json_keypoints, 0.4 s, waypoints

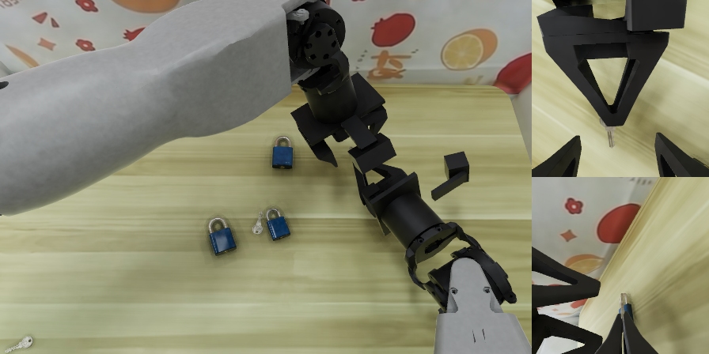R 507 -186 70, 87 42 -27, -10 -39 -92, 1. L 521 -166 91, -14 -38 -92, -44 85 -29, 57. Camera 242 -56 561, 44 2 -90, 3 -100 -1
{"right": {"points": [402.8, -236.4, 102.1, 507.6, -181.6, 79.2, 505.6, -189.8, 59.9]}, "left": {"points": [537.0, -120.0, 200.7, 503.9, -133.1, 79.9, 537.6, -198.2, 101.9]}}

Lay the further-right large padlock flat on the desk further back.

{"right": {"points": [402.8, -236.3, 102.1, 507.6, -181.8, 78.7, 505.7, -189.6, 60.4]}, "left": {"points": [573.0, -68.2, 194.7, 549.4, -43.2, 72.8, 557.4, -123.3, 81.7]}}
